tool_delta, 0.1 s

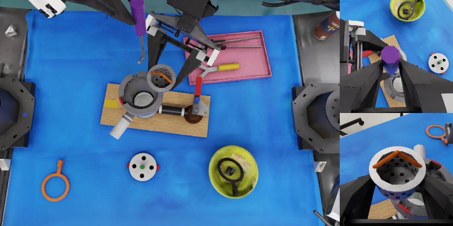R 1 434 167, -45 40 -80, -88 -1 48, 45. L -40 260 189, 61 70 -38, -51 -3 -86, 16. Camera 668, 3 98 21, 100 -3 0

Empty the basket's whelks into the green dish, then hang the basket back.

R493506500499502503455 L500500500500500500484
